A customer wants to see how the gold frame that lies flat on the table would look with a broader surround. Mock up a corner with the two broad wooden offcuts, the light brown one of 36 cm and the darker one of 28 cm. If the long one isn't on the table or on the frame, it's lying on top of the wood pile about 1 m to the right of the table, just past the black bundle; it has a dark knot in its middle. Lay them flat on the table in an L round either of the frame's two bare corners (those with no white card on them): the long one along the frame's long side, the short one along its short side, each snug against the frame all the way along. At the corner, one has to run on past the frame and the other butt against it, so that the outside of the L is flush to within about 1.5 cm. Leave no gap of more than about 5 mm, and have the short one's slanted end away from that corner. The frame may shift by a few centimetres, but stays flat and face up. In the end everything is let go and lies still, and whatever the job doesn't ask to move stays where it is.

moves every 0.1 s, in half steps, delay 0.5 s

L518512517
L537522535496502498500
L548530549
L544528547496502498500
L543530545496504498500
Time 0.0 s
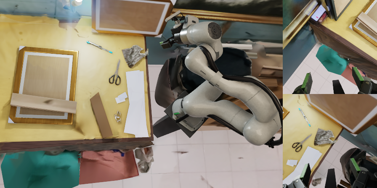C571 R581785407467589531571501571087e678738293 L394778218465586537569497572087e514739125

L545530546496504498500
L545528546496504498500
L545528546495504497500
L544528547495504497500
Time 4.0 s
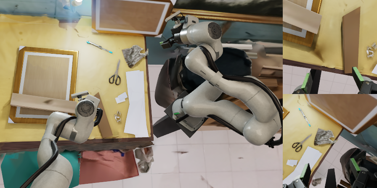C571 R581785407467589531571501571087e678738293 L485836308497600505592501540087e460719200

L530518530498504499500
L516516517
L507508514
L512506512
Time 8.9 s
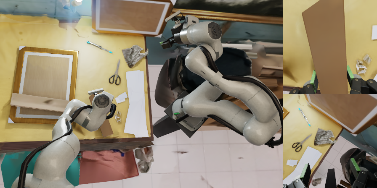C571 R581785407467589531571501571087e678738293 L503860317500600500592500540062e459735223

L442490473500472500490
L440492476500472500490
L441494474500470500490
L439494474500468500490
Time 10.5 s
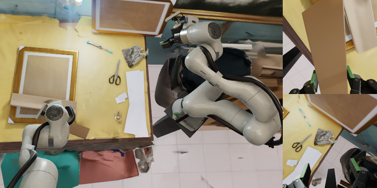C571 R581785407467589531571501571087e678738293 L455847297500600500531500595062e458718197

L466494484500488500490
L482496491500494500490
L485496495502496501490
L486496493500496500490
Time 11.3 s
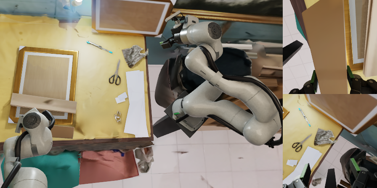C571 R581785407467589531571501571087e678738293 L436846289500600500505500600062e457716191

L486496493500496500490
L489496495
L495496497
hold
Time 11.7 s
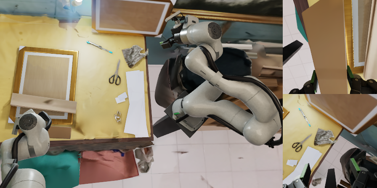C571 R581785407467589531571501571087e678738293 L432846287500600500501500600062e457716191

hold
hold
hold
hold
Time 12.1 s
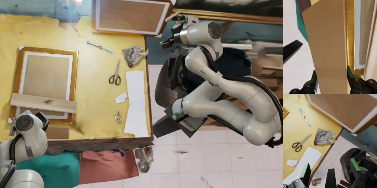C571 R581785407467589531571501571087e678738293 L430845286500600500499500600062e457716190

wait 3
L504530502
L506558501
L506582505
L502578505
L500568504
L503568504
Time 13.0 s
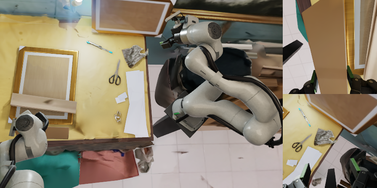C571 R581785407467589531571501571087e678738293 L430845286500600500499500600062e456716191

L501564503
L498556504
L496534505
L498522504
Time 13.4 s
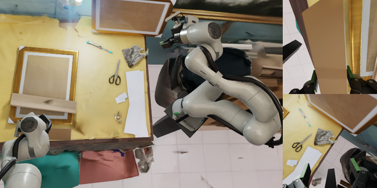C571 R581785407467589531571501571087e678738293 L431860286501600500499500600062e451720198

L499514502
L499514502
L499510502502500501525
L498508504502500501525
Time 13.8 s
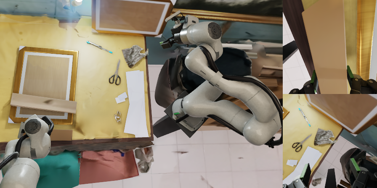C571 R581785407467589531571501571087e678738293 L432872286501600500499500600062e446724205

L500504504513500502525
L500502504526500501519
L502500510529500500509
L498496519524500500500
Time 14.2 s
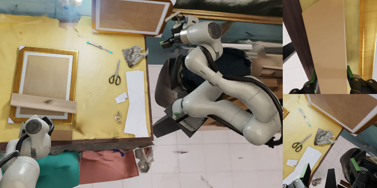C571 R581785407467589531571501571087e678738293 L432875286500600500499500600062e445726207

L500498533511500501500
L504504529
L503504526
L500502522
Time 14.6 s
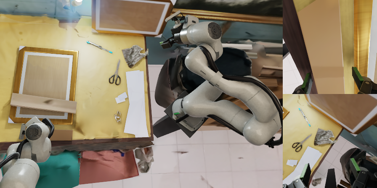C571 R581785407467589531571501571087e678738293 L432875288500599512499488599087e445726206

L499504515
L499506511
L499504511
L499504511
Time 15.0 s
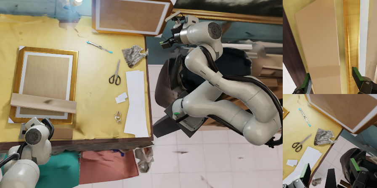C571 R581785407467589531571501571087e678738293 L432874293500598519499481598087e444726207

L499504515
L502504514
L500504509
L502504505
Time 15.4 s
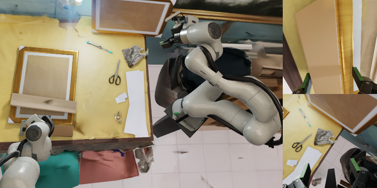C571 R581785407467589531571501571087e678738293 L432874296500598519499481598087e444727208

L502504505
L502504505
L502504505
L502504505
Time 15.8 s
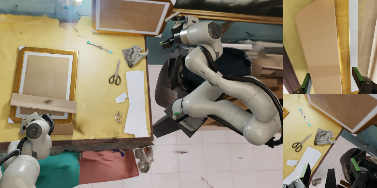C571 R581785407467589531571501571087e678738293 L432874298500598518499482598087e444728209

L502504505
L500502504
L500500504
L500500504
L500500504
L500500504
L500500504
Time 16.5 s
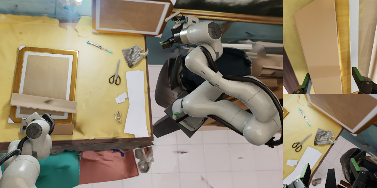C571 R581785407467589531571501571087e678738293 L432874298499598518499482598087e444728210

L500500504
L500500504
L500500504
L500500504
L499496497
L499492493
L500456491
L500420491
L497388492496502500500
L498388490489504499500
L491412505487504498500
L485432517487504498500
L478456532489504499500
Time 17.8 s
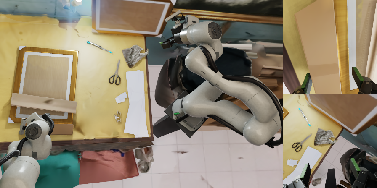C571 R581785407467589531571501571087e678738293 L432869299499598520499480598087e445726207

L477464540489504499500
L473476547489504499500
L472484551489504499500
L469490552489504499500
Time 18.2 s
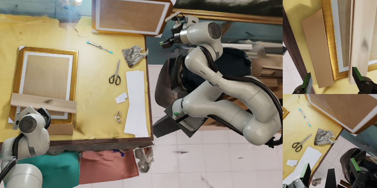C571 R581785407467589531571501571087e678738293 L430848301499599515501485599087e452719196

L469490552488504501500
L472488549491504500500
L477490540491502500500
L480492528494502499500
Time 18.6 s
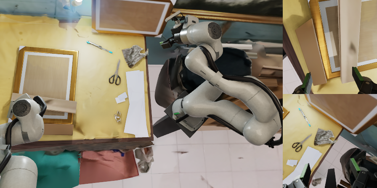C571 R581785407467589531571501571087e678738293 L425841311500600510504490599087e449722201

L488494512
L492496507
L492496507496502500500
L490496513
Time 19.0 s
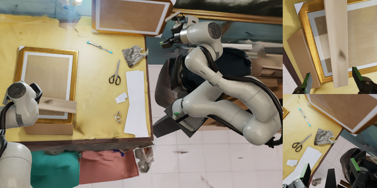C571 R581785407467589531571501571087e678738293 L419839322500600504507496600087e443729210

L491496509
L493496506
L494494504496500500500
L495496506
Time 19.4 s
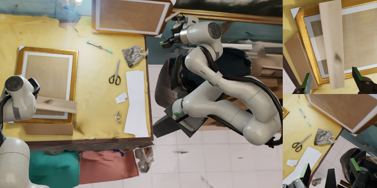C571 R581785407467589531571501571087e678738293 L417838326500600503507497600087e441732214

L493498506
L496498500
L498498495
L499498493
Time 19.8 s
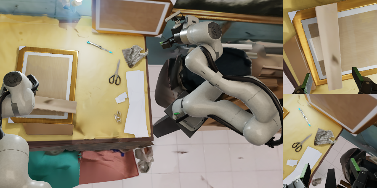C571 R581785407467589531571501571087e678738293 L415837330500600502508498600087e440735217

L500498491
L500500491
L500500491
L500498496
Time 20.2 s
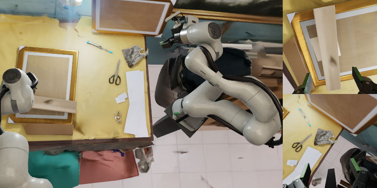C571 R581785407467589531571501571087e678738293 L414837332500600501507499600087e440737219

L500498496
hold
hold
hold
hold
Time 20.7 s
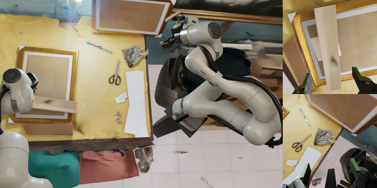C571 R581785407467589531571501571087e678738293 L414837332500600501508499600087e440737219

hold
L509524500
L518546500
L523562502
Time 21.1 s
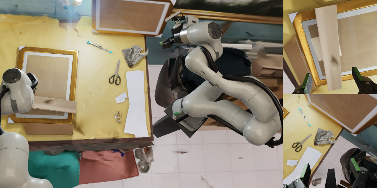C571 R581785407467589531571501571087e678738293 L414837331500600500508500600087e440737218

L518560504
L515554501499502502500
L517556501
L516558503
L512558503
L506554501
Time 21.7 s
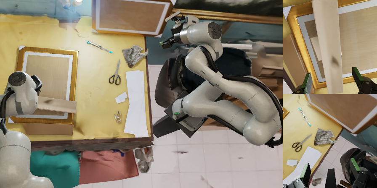C571 R581785407467589531571501571087e678738293 L418844331501600500508500600087e440738220

L504546502
L501536503
L499520502
L499516502
